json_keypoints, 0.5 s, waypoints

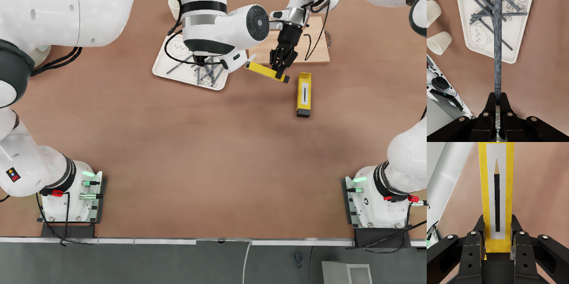R 387 -187 114, -82 30 -48, 57 44 -70, 30. L 367 100 285, 43 46 -78, -90 18 -39, 7. Camera -222 21 1028, 35 2 -94, 2 -100 -1
{"right": {"points": [485.7, -222.8, 172.0, 372.7, -198.4, 131.3, 401.1, -176.4, 96.4]}, "left": {"points": [315.4, 45.4, 377.7, 355.2, 102.9, 279.2, 379.4, 98.0, 289.8]}}

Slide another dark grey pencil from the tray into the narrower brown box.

{"right": {"points": [485.5, -222.9, 172.0, 380.9, -192.1, 121.0, 392.4, -183.2, 106.9]}, "left": {"points": [316.5, 26.4, 384.9, 365.9, 85.1, 292.2, 383.4, 80.4, 300.6]}}
